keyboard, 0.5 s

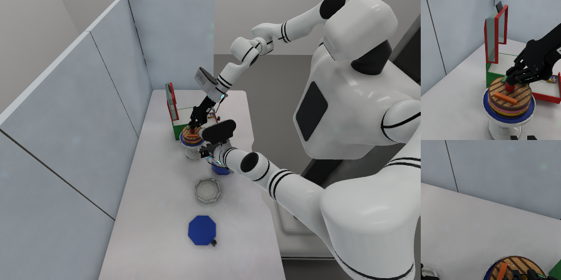R -72 547 527, -58 77 -26, -41 0 91, 13. L -15 555 423, -37 64 67, 87 0 49, 16. Camera 730, 0 77 64, 100 0 0

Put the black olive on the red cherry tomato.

R> f4 s2 x13 L> x1
